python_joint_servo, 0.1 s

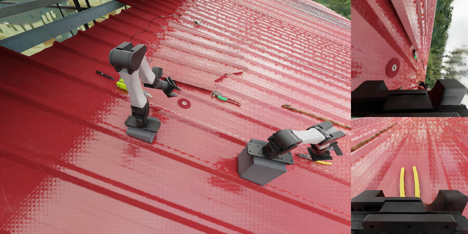R joints -58 196 137 10 11 20, 291 -833 -258, 18 -65 -74, -98 -16 -9, 49. L joints -2 86 20 26 31 -56, 289 199 120, 64 -54 -55, 29 -50 82, 46. Camera -421 19 717, 63 18 -75, 27 -96 0
right.servo_j([-1.016, 3.428, 2.397, 0.177, 0.195, 0.357])
right.gripper.move(0.049)
left.servo_j([-0.043, 1.503, 0.346, 0.460, 0.537, -0.974])
left.gripper.move(0.046)

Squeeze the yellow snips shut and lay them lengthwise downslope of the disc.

right.servo_j([-1.028, 3.263, 2.176, 0.290, 0.208, 0.339])
right.gripper.move(0.006)
left.gripper.move(0.045)
